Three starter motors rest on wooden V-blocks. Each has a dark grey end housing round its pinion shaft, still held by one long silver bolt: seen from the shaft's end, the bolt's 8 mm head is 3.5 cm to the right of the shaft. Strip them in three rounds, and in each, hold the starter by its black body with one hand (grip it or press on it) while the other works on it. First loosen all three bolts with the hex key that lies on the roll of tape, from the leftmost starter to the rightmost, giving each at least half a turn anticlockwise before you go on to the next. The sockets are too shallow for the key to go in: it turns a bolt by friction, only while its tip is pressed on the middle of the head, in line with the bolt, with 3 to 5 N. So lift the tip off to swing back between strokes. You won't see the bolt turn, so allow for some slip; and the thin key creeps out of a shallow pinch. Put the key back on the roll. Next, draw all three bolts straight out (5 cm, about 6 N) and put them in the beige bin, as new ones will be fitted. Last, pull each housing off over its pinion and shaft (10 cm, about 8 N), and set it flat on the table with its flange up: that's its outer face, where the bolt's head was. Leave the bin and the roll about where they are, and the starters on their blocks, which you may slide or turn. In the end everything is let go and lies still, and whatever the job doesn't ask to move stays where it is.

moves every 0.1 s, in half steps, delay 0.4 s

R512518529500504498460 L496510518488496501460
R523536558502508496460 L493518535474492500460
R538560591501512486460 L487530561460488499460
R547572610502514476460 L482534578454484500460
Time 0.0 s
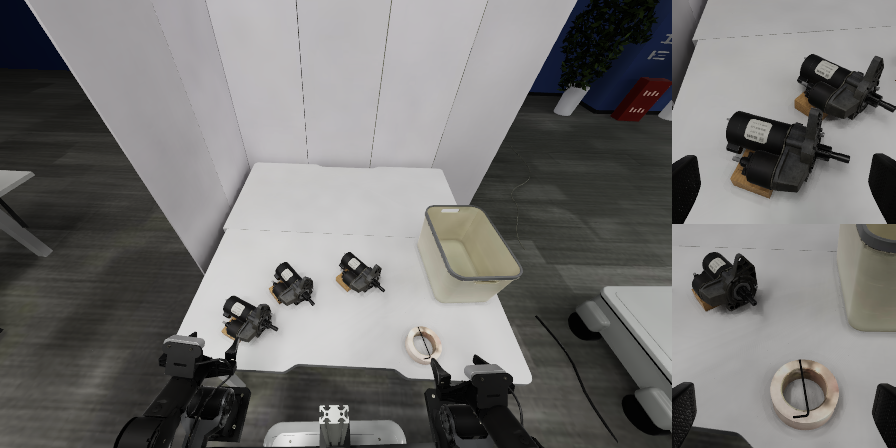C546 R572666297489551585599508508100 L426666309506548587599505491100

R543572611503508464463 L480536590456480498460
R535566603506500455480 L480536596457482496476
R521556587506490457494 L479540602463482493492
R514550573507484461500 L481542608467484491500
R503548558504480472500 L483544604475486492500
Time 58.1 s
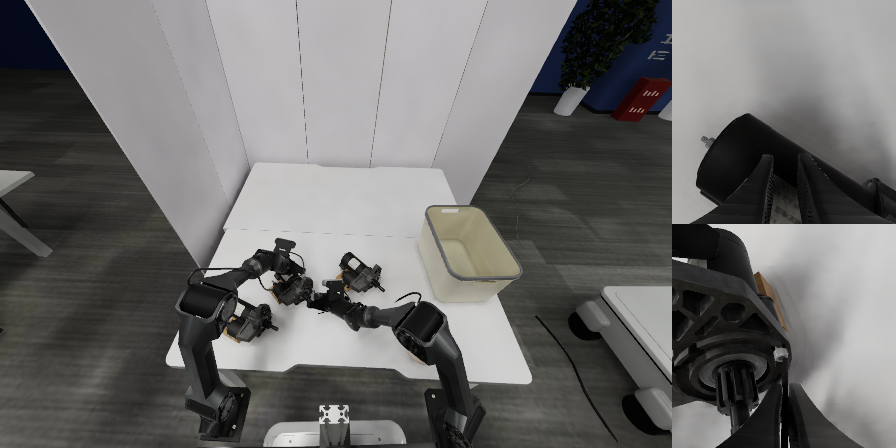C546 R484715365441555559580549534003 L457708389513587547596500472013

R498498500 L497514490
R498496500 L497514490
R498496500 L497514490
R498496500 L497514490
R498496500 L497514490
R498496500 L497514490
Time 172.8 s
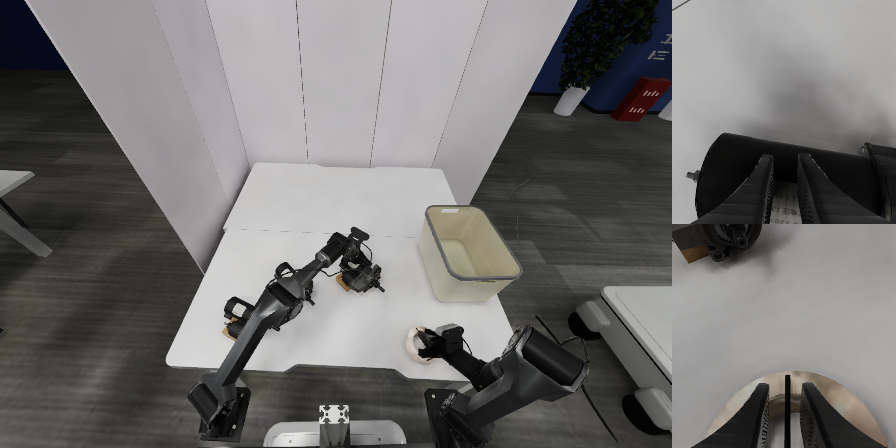C546 R574713332459556572591525532017 L523708402531586540578500438013

R440472621517462487500 L494512497
R435482630517470487500 L494510497
R435486632515478489500 L494510497
R444494621513488493500 L494512497
R449500607512494495500 L494512497
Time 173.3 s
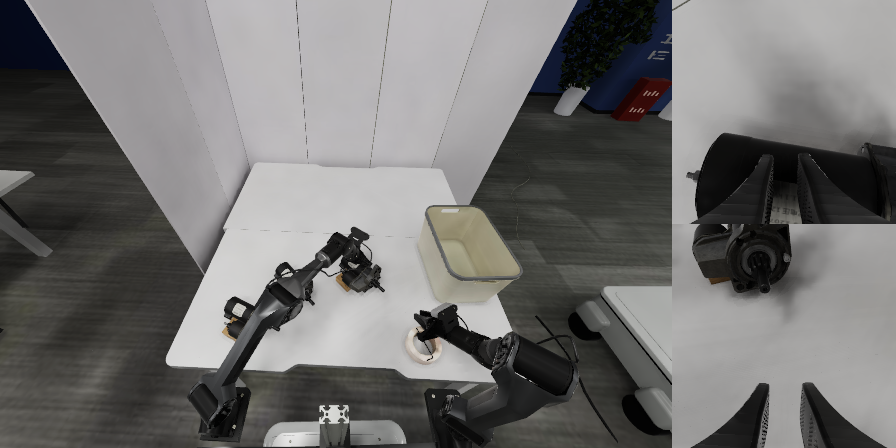C546 R568705348446553565582514555017 L523708402532586540578500438013

R461518580506500498500 L494510497
R467532561 L494510499
R481528534 L494512497
R494518519 L494510497
R499508508 L494512497
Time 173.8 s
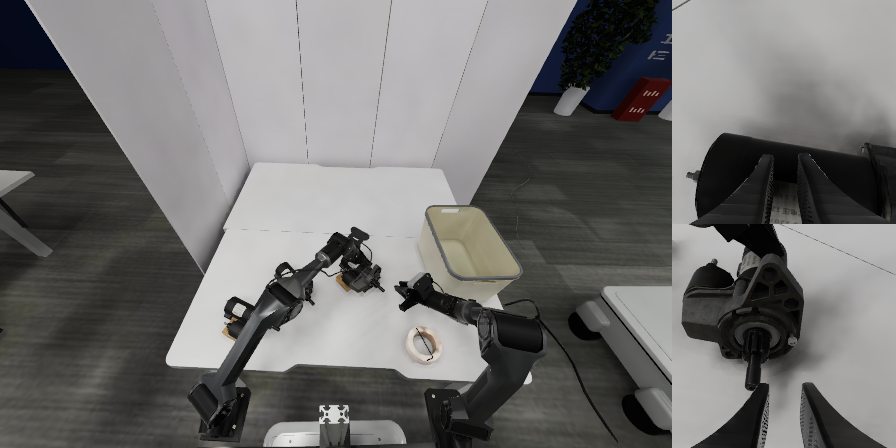C546 R556703371442551564575503566017 L523708402532586540578500438013

R501506508 L494512497
R501506506 L494510497
R501506506 L494510497
R500504504 L494512497
L494512497
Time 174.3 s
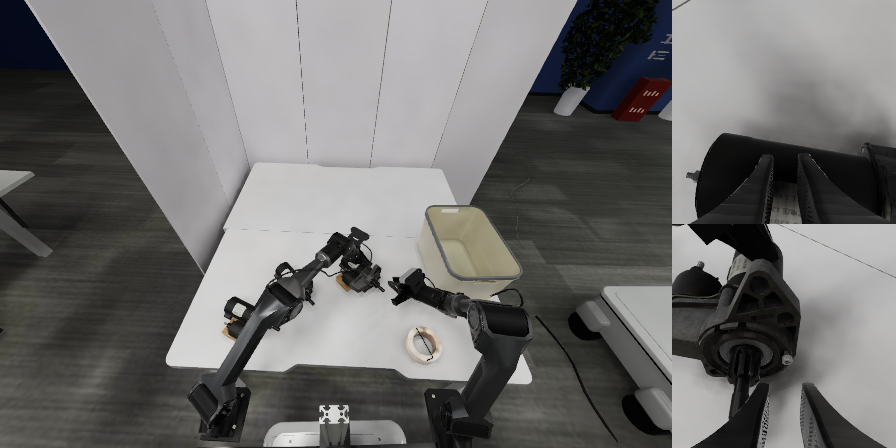C546 R553706375442551564575503566017 L523708402532586540578500438013

L494510497
L494510497
L494512497
R491518511 L494512497
R482532522 L494512497
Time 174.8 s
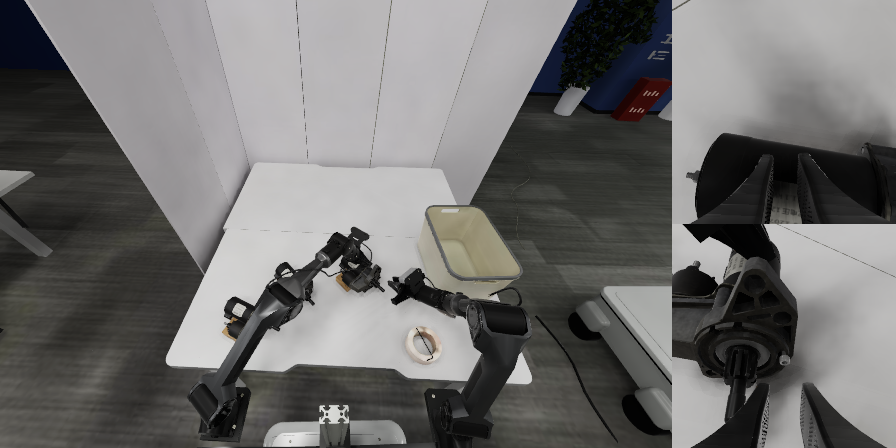C546 R553707375443551564576503565017 L523708402532586540578500438013

R484530519 L494510497
R484526521 L494510497
R484522521 L494512497
R485516517 L494510497
R487514515 L494510497
R489512513 L494512497
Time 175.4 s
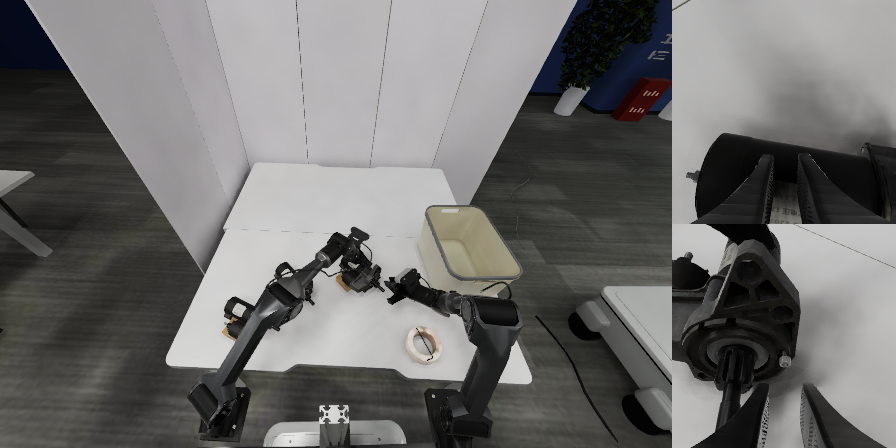C546 R551712378443552564576503565017 L523708402532586540578500438013

R489510513 L494512497
R493506509 L494510497
R493506509 L494510497
R493506509 L494512497
R491508511 L494510497
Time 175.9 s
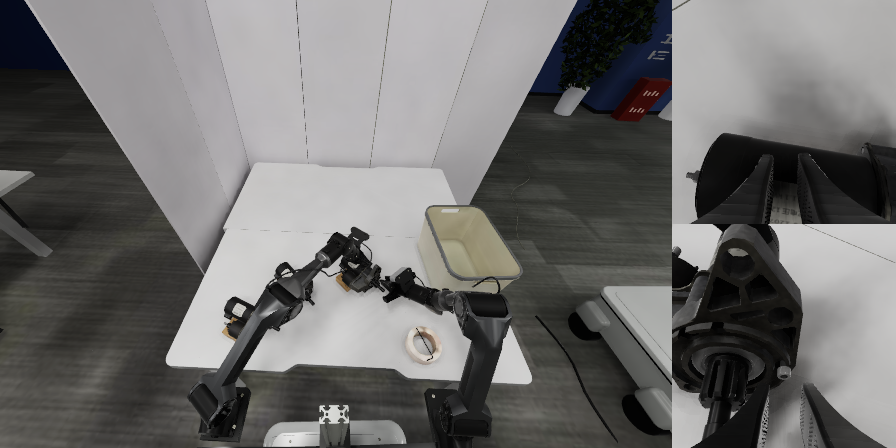C546 R548715382443551564576503565017 L523708402532586540578500438013

R491506511 L494512497
R495504506 L494512497
L494510497
L494510497
L494510497
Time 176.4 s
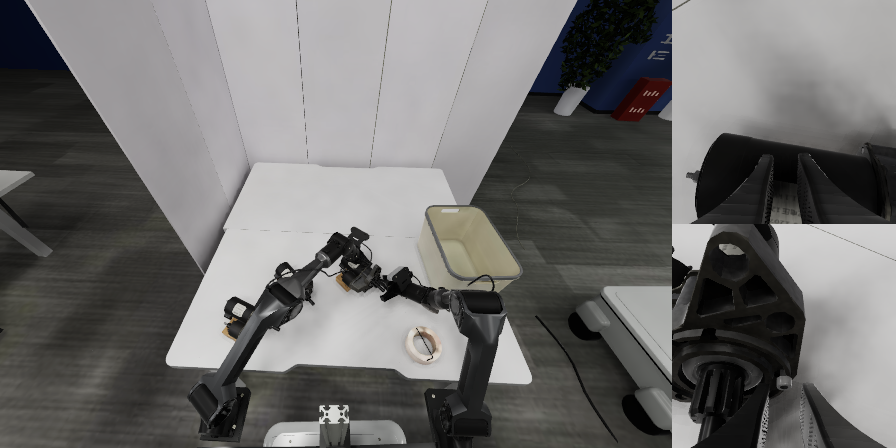C546 R546717384443551564576503565017 L523708402532586540578500438013

L494512497
L494512497
L494510497
L494510497
R500498500502500500483 L494512497
R500498500502500500483 L494512497
R500498500500500500493 L494510497
R500500500500500500493 L494510497
R500500500500500500493 L494510497
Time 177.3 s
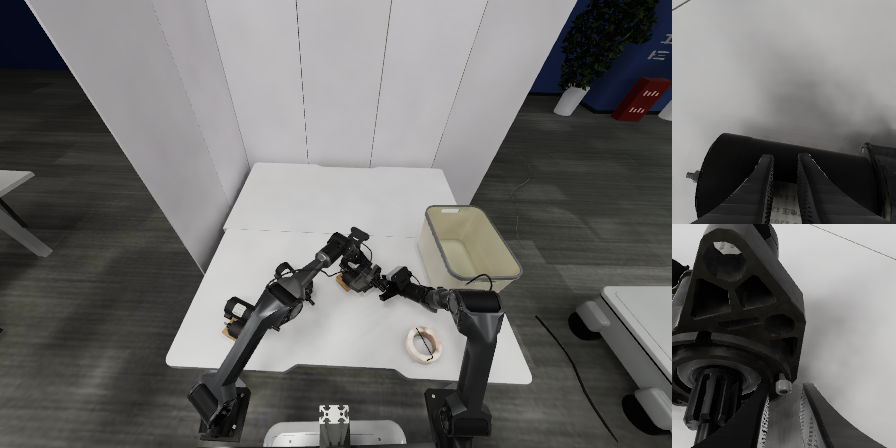C546 R546717384443551564576503565007 L523708402532586540578500438013

L494510497
L494512497
R513492483500500504493 L494512497
R525486468502500506493 L494510497
R530486455 L494510497
R534486451 L494512497
R532486453 L494512497
R527488460 L492512497
R518488470504496502494 L494510497
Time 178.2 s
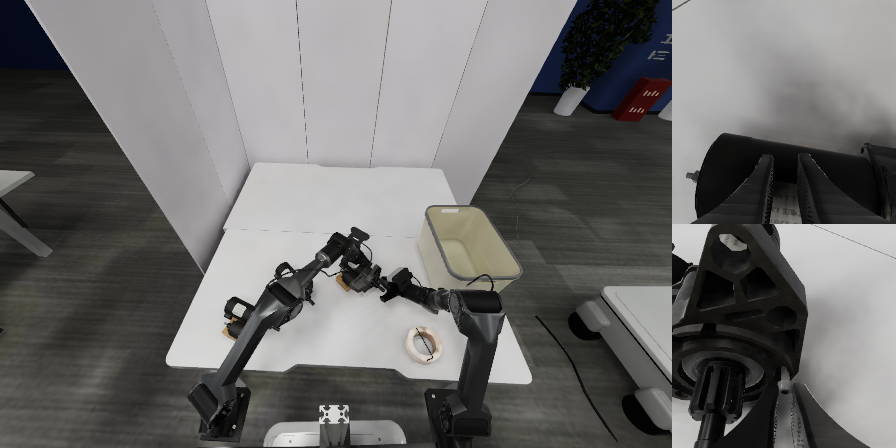C546 R548717382443551564576503565007 L523708402532586540578500438013

R514486475504496502494 L494510497
R512488477 L494510497
R512488477 L492512497
R512490477 L494510497
R508490481 L494512497
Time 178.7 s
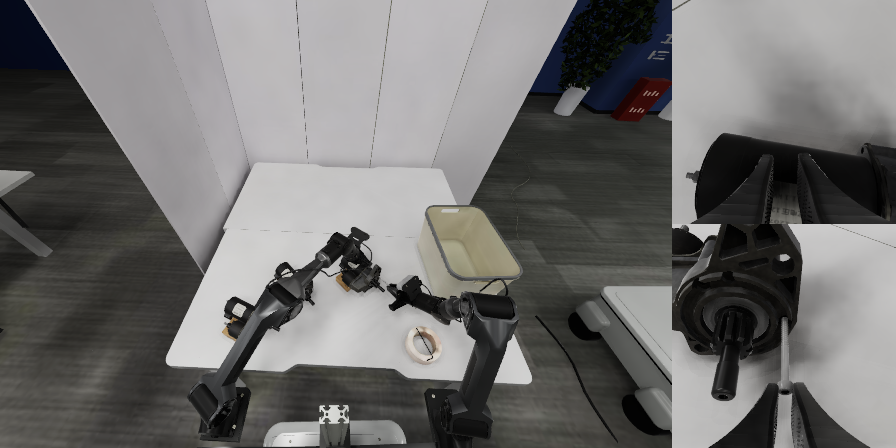C546 R554717374443550565576504564007 L523708402532586540578500438013

R503494492502498500494 L494510497
R498500498502498498494 L494510497
R496504502500498496494 L492510497
R498502502 L492510497
L494512497
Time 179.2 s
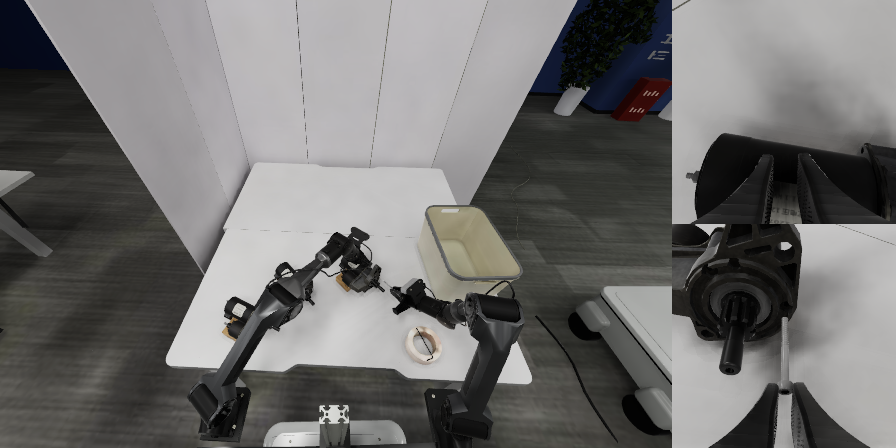C546 R556717371442550565576504565007 L523708402532586540578500438013

L494512497
L494510497
L492510497
L494510497
L494510497
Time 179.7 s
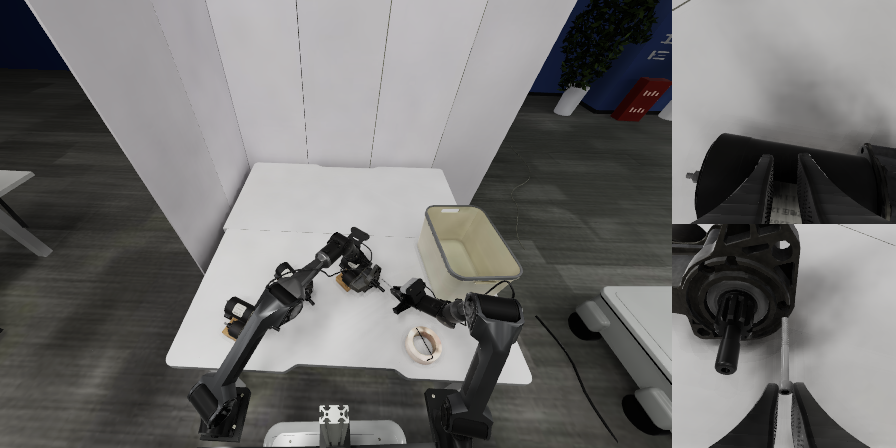C546 R556717372443551565576503565007 L523708402532586540578500438013

L492510497
R505480512501506492494 L492510497
R514462523503514484494 L492512497
R524440548504528472494 L494512497
R534428567503540466494 L494512497
R538414567499546468494 L492510497
R539404555498548472494 L492510497
R539392537496548478494 L494512497
R542382525494546482494 L492510497
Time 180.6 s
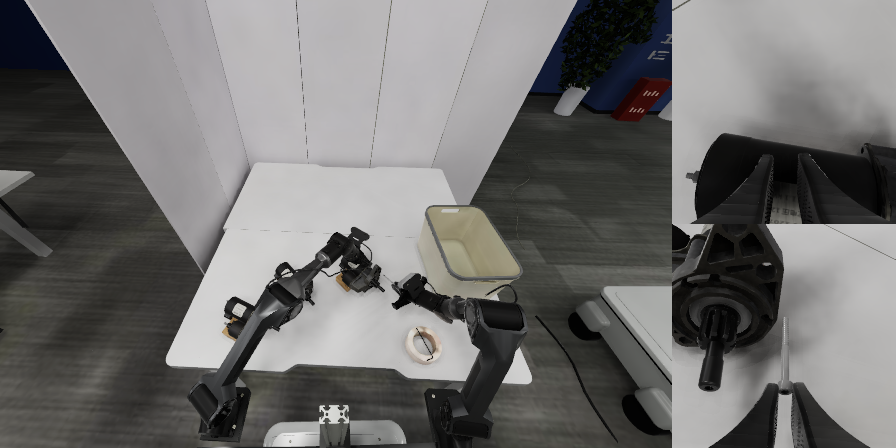C546 R558710378458558570581490557007 L523708402532586540578500438013

R557374515495544486494 L494510497
R573370508493544489494 L494510497
R597380508493544491494 L492510497
R615394508493544493494 L494510497
R637422508492546499494 L494512497
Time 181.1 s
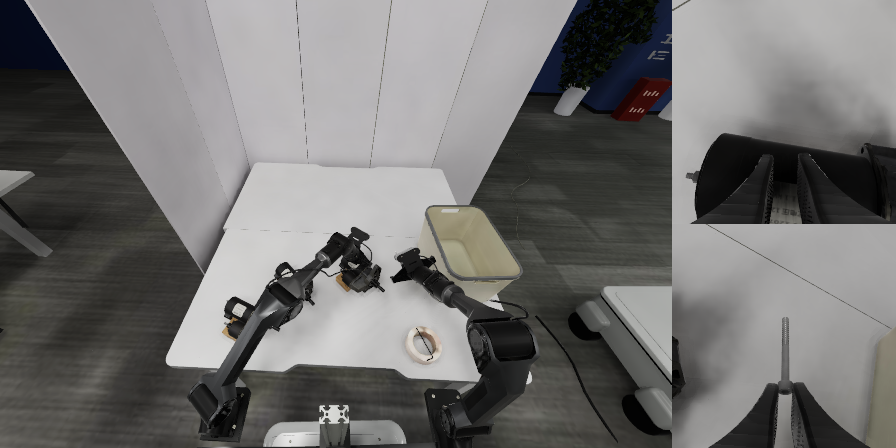C546 R566688388492563577592475530007 L523708402532586540578500438013

R651444507492550505494 L492510497
R651480505488554519493 L492510497
R645512504484558529493 L494510497
R626546499481556540493 L492512497
R606562495480554548493 L492510497
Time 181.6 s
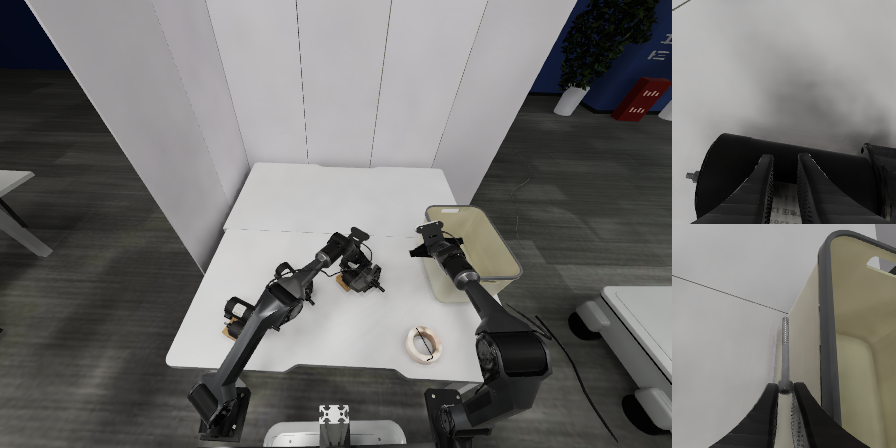C546 R589666391519565573596471501007 L523708402532586540578500438013

R588580495480550554493 L494510497
R576590494481548558493 L494510497
R566612494481544556493 L492510497
R558630493479540556493 L492510497
R547644488477524542493 L494510497
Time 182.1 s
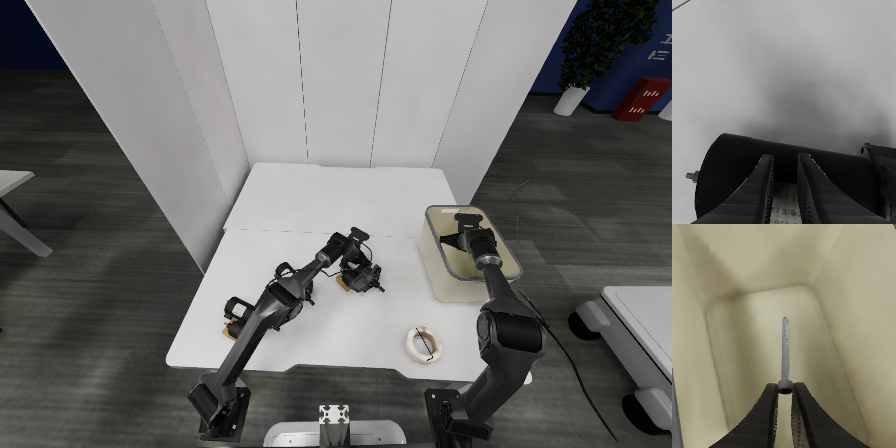C546 R615673392527579555594492466007 L523708402532586540578500438013

R541650484474510528493 L492512497
R529634482477490508493 L492510497
R520618480477476492493 L492510497
R513582483485470485493 L492512497
R511560487489470483493 L492510497
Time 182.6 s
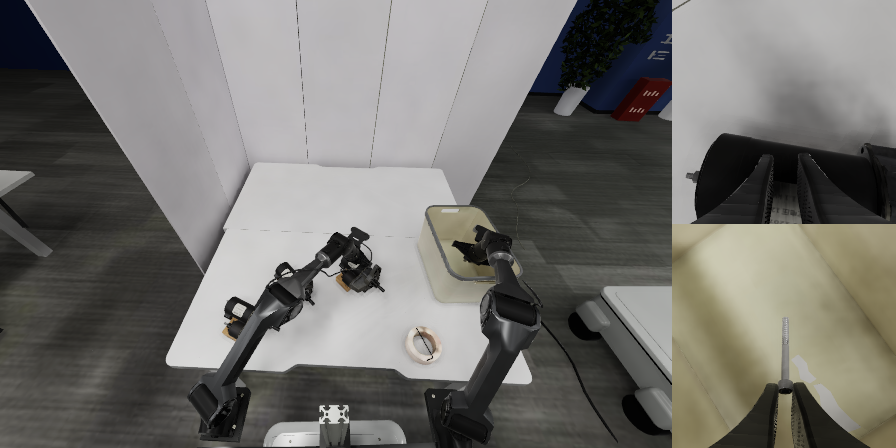C546 R627700390510593536581513443007 L523708402532586540578500438013

R507534493495480486493 L492510497
R506516498497488492494 L492512497
R504508500500494496493 L492512497
R502506500 L492510497
R502506500 L494510497
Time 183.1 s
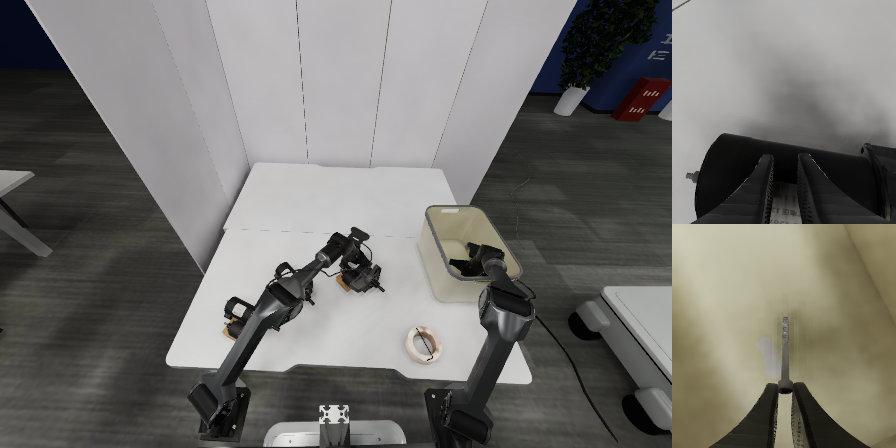C546 R630717386510596526589503455007 L523708402532586540578500438013

R500506500 L492510497
R500506500 L492510497
R500504498 L492512497
L494510497
L492512497
